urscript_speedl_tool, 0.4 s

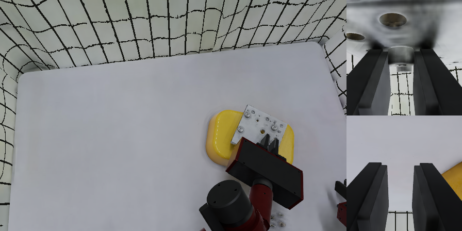R 462 641 13, -13 79 60, -98 -1 -21, 14. L 257 590 117, 42 58 70, -86 -1 52, 13. Camera 720, 3 95 30, 100 -3 0

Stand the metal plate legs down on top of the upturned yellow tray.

speedl(in_tool([0.000, 0.000, 0.000, 0.00, 0.00, 0.00]), a=5) # right
rq_move(210) # right
speedl(in_tool([0.021, 0.002, 0.015, 0.00, 0.00, 0.00]), a=5) # left
rq_move(255) # left
